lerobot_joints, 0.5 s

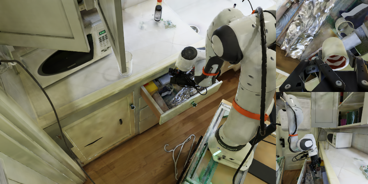R joints -10 15 -30 -150 -66 180 95, 372 -254 -75, 13 -26 -96, 93 38 2, 54. Camera 166 532 1011, 28 -44 -85, -84 -54 0
{"j1.pos": -10.4, "j2.pos": 15.5, "j3.pos": -29.9, "j4.pos": -149.7, "j5.pos": -65.9, "j6.pos": 180.2, "j7.pos": 95.4, "grip.pos": 64}

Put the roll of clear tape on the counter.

{"j1.pos": -9.9, "j2.pos": 12.6, "j3.pos": -29.9, "j4.pos": -151.7, "j5.pos": -66.0, "j6.pos": 177.4, "j7.pos": 95.7, "grip.pos": 17}
